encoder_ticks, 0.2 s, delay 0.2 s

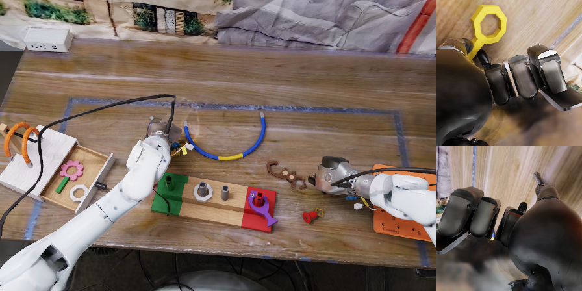R joints -50 -62 -13 -101 -94 45 -10, 533 -296 54, 46 -20 -87, -40 -92 0, 27, tips -1 -143 243, -1 -180 243, 9 -146 145, 33 -145 138, 48 -147 128. L joints 30 32 49 -93 73 24 -50, 609 165 10, -2 25 -97, 100 7 0, 10, tips -33 159 228, -33 177 228, -13 155 133, 7 158 128, 24 168 121. Camera -8 -32 1105, 51 4 -86, 8 -100 0
1481,1338,1904,900,974,2565,1939,27,-1,-143,243,-1,-180,243,9,-146,145,33,-145,138,48,-147,128,2387,2414,2600,992,2880,2317,1478,10,-33,159,228,-33,177,228,-13,155,133,7,158,128,24,168,121

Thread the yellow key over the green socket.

1481,1338,1904,900,974,2565,1939,29,0,-143,243,-1,-180,243,9,-146,145,33,-145,138,48,-147,128,2386,2433,2594,952,2876,2310,1456,0,-33,158,228,-33,177,228,-13,155,133,7,158,128,24,168,121
